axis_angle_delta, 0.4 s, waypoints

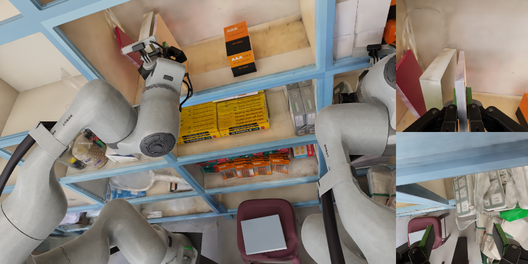R 346 -361 284, 48 1 -88, -3 -100 -3, 87. L 427 135 529, 97 20 -12, 21 -98 6, 12. Camera -158 -197 1006, 51 34 -79, 10 -94 -33

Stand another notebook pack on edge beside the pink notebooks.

right gripper: 8.7
left position: 2.6 0.3 -1.4; rotation: 0.13 -0.80 0.58 6.4; gripper: 0.0
